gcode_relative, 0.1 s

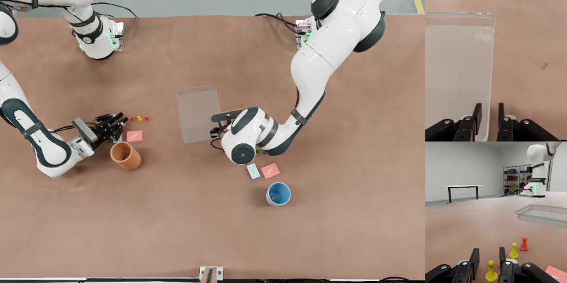R 382 -368 30, -71 69 -13, 70 72 1, 31. L 425 61 29, -60 -13 -79, -21 98 0, 25. Camera 866 32 1037, -35 -2 -94, 0 100 -2

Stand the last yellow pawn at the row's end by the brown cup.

T1 G91 G1 X4.3 Y-3.9 Z13.2 A0.0 B0.0 C0.0 S30.3
T2 G91 G1 X-0.1 Y0.2 Z15.2 A0.0 B0.0 C0.0 S25.8
